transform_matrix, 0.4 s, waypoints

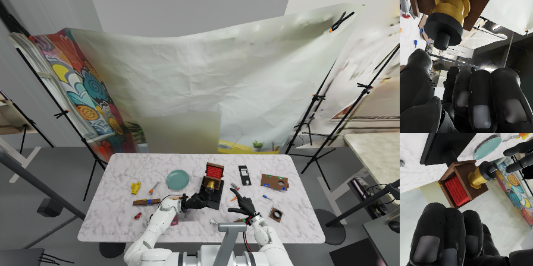R 358 -141 229, 24 95 -19, -97 21 -14, 91, tips -31 -94 215, -10 -210 213, 12 -122 113, 25 -126 115, 25 -115 98. L 410 17 182, 54 -70 -47, -18 -64 75, 38, tips -21 143 194, -8 182 197, -9 130 109, -4 127 98, 8 126 85. Camera -88 66 1320, 69 -1 -73, -1 -100 1
right matrix: 0.095 -0.967 0.236 0.358 -0.213 0.212 0.954 -0.141 -0.972 -0.141 -0.186 0.229; gripper: 0.091; thumb: -0.031 -0.094 0.215; index: -0.010 -0.210 0.213; middle: 0.012 -0.122 0.113; ring: 0.025 -0.126 0.115; little: 0.025 -0.115 0.098
left matrix: 0.824 -0.179 0.538 0.410 0.317 -0.642 -0.698 0.017 0.470 0.746 -0.472 0.182; gripper: 0.038; thumb: -0.021 0.143 0.194; index: -0.008 0.182 0.197; middle: -0.009 0.130 0.109; ring: -0.004 0.127 0.098; little: 0.008 0.126 0.085

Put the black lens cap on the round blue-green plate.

left matrix: 0.824 -0.182 0.537 0.426 0.314 -0.641 -0.700 -0.001 0.472 0.745 -0.471 0.171; gripper: 0.036
